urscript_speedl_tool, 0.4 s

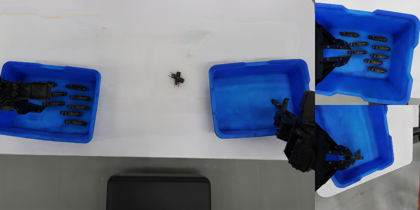R 413 802 84, 27 87 42, 95 -16 -27, 14. L -388 819 125, 9 100 0, 2 0 -100, 17. Camera 851, 0 99 14, 100 0 0

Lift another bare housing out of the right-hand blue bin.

speedl(in_tool([-0.008, -0.117, -0.066, 0.20, 0.05, -0.35]), a=5) # right
rq_move(255) # right
speedl(in_tool([0.001, 0.001, -0.056, 0.00, 0.00, 0.00]), a=5) # left
rq_move(213) # left
